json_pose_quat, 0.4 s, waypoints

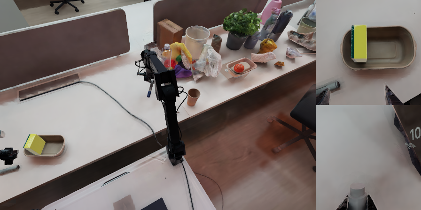R 462 -405 72, 19 -15 -97, -62 -78 0, 17. L 281 319 194, 53 -25 -81, -44 -90 -1, 56. Camera -202 -86 862, 51 -28 -82, -46 -89 1
{"right": {"position": [0.462, -0.405, 0.072], "rotation": [0.038, 0.937, -0.328, 0.117], "gripper": 0.017}, "left": {"position": [0.281, 0.319, 0.194], "rotation": [0.065, 0.928, -0.214, 0.299], "gripper": 0.056}}

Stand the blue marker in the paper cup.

{"right": {"position": [0.326, -0.442, 0.139], "rotation": [0.125, 0.881, -0.358, 0.283], "gripper": 0.000}}
